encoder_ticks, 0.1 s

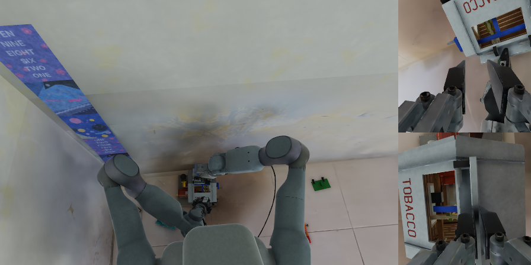R joints 30 76 -110 90 79 -25 -9, 407 3 186, 2 25 -97, 100 -6 0, 6. L joints -22 -71 107 -131 67 21 68, 289 -9 275, 48 -26 -83, 49 87 1, 22. Camera 64 36 1572, 41 -3 -91, -8 -100 -1
2392,2910,797,3075,2942,1764,1945,6,1794,1241,3261,563,2812,2284,2822,22

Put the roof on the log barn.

2390,2912,799,3073,2942,1765,1946,0,1794,1241,3261,563,2812,2284,2822,21
